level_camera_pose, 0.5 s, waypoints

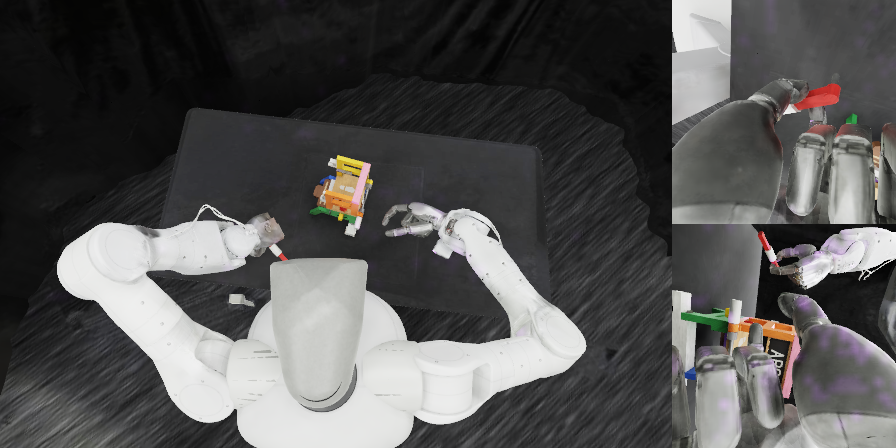R 135 1111 331, -90 29 -33, 11 -57 -81, 32, tips -46 -75 199, -44 -115 199, -24 -78 98, -3 -82 92, 18 -87 80. L -202 1162 303, -19 98 8, 62 6 78, 9, tips -40 84 192, -41 101 193, -25 75 101, -5 78 96, 15 80 86. Camera 1288, -1 96 30, 100 1 0
R534778333410529467511443419032t500500500i500500500m500500500r500500500l500500500 L449791326481598508562506578009t500500500i500500500m500500500r500500500l500500500

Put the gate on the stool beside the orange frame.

R540777327422522441523422441034t500499500 L497778330477593529581501558000
